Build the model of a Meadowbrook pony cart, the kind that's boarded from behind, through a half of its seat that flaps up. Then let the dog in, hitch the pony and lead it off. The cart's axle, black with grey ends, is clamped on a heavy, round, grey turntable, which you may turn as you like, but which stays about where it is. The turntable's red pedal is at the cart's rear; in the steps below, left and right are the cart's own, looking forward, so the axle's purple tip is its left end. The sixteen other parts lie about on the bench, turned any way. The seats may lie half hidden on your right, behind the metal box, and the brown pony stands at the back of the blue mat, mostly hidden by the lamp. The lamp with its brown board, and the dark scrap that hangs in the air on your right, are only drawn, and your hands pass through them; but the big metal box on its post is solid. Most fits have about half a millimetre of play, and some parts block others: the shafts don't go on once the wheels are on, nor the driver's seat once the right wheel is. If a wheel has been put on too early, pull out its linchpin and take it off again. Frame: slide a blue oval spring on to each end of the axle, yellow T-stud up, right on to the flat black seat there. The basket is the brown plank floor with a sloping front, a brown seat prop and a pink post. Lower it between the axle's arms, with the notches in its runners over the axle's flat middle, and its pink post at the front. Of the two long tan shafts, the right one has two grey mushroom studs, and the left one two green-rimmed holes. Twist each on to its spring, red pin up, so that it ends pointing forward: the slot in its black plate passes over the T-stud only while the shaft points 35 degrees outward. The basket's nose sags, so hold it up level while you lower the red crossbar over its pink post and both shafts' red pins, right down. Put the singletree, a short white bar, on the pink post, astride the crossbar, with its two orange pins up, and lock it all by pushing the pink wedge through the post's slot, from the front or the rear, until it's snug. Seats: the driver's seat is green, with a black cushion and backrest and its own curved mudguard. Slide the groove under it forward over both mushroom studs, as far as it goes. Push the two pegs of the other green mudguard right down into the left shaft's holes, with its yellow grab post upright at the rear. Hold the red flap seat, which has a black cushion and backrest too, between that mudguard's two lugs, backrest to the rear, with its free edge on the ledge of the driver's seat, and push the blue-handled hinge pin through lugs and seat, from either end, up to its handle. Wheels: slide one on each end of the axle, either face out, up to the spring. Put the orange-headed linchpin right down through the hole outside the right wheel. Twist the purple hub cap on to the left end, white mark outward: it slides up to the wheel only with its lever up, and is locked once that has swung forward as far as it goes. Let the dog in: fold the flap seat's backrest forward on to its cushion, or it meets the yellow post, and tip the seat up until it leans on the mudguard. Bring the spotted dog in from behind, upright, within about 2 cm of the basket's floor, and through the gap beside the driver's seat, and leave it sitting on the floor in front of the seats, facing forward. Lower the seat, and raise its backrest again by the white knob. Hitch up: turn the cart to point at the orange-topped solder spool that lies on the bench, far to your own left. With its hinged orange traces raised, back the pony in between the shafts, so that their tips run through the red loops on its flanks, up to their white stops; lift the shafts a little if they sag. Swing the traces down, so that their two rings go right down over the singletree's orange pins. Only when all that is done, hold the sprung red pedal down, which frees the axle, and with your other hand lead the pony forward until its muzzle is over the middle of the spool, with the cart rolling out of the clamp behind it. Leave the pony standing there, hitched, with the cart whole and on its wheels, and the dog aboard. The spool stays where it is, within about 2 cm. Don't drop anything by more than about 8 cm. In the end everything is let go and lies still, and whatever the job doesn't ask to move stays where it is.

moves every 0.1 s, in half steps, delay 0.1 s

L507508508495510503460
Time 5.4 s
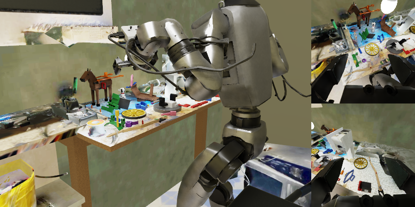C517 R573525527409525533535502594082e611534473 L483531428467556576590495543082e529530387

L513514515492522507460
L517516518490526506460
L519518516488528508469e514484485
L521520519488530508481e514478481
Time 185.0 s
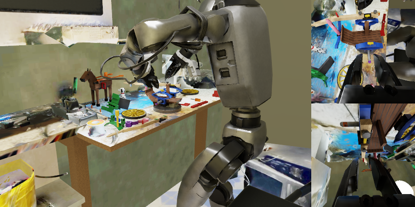C517 R513548493445581520455491411021e556481513 L503553464543568560583497444022e501507395

R497496505 L507526495502496509500e539582488
R497496505 L486522487500484510500e548572484
R497496505 L475516484497480512500e546556487
R497496505 L477510483498482510500e533534489
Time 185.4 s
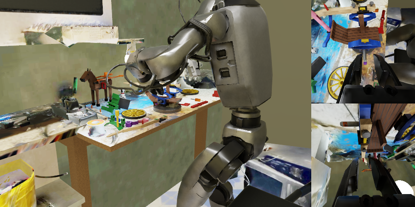C517 R513548493445581520455491411021e556481513 L505557462539568562586498448022e506519393

R497496505 L486502491499490506500e518514494
R497496503 L497498497
R497496503 L504498501
L505498503
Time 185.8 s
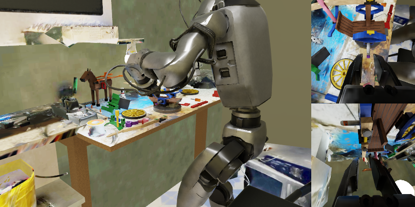C517 R513547493444580521454492411021e556481513 L502559460532570563589501455022e510523392

L505498503
L508498502
L508498502
L506498501
L506498501
L508498502
L506500501
L506500501
L508500502
L508498502
L507502504
L509504504
L509508504
L509508504
L507508506
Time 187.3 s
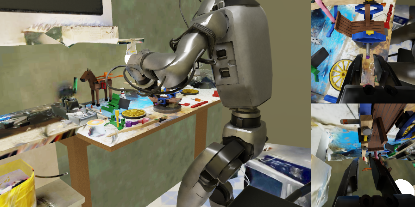C517 R513547494444580521454492411021e556481513 L502559461532570563589500454022e510523392

L507506506
L507506506
L509506506
L509508506
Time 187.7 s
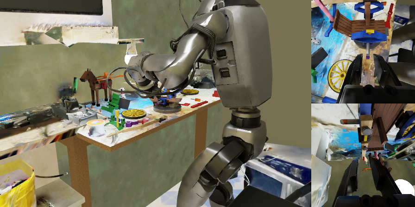C517 R513547494444580521454492411021e556481513 L502560461532570563589500454022e510524393

L509508506500504500500
L507508506
L507506506
L509506504
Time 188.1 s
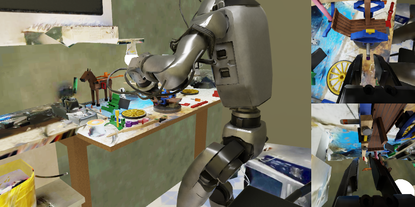C517 R513547494444580521454492411021e556481513 L503562462533571563589500454022e510524393

L507502504
L507500504
L505500503
L507500504
L507500504
L505498503
L507498504
L505498503
L505498503
L507498504
L507500504
L505500503
L507498504
L507502506
L509506506
L510508508
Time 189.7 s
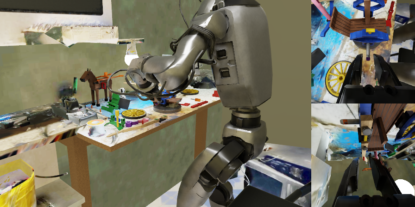C517 R513547494444580521454492411021e556481513 L503563462533571563588500453022e510525394

L509508508
L509506508
L509506506
L509504506
